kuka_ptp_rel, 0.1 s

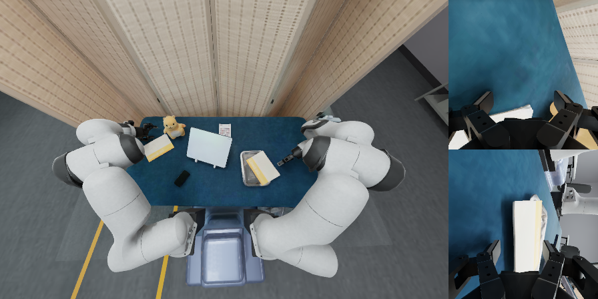R joints -19 44 -15 -106 31 85 52, 377 -377 52, -44 78 -45, -22 39 89, 60. L joints 21 48 18 -94 -70 123 -10, 626 546 36, 45 -47 -76, 56 -51 65, 85. Camera 140 -15 884, 38 2 -93, 2 -100 -1

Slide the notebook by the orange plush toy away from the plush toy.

L: PTP_REL {A1 -0.24, A2 -0.78, A3 0.02, A4 -1.37, A5 -0.31, A6 0.33, A7 0.69}
